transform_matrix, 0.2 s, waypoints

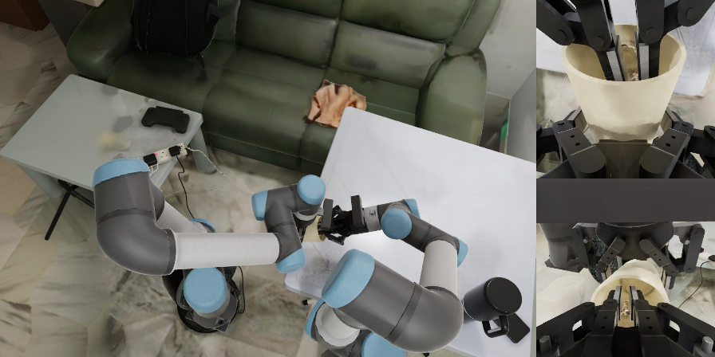R 300 8 437, -32 84 -43, 94 32 -8, 10. L 295 67 404, -1 6 -100, -99 -17 0, 79. Camera -197 -6 1645, 45 16 -88, 34 -94 0
right matrix: -0.069 0.944 -0.323 0.300 0.432 0.320 0.843 0.008 0.899 -0.082 -0.429 0.437; gripper: 0.010
left matrix: 0.170 -0.985 -0.010 0.295 -0.984 -0.171 0.056 0.067 -0.057 0.001 -0.998 0.404; gripper: 0.079

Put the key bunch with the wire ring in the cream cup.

right matrix: -0.069 0.944 -0.324 0.308 0.431 0.321 0.843 -0.053 0.900 -0.082 -0.429 0.471
left matrix: 0.170 -0.985 -0.010 0.295 -0.984 -0.170 0.056 0.067 -0.057 0.001 -0.998 0.404; gripper: 0.049
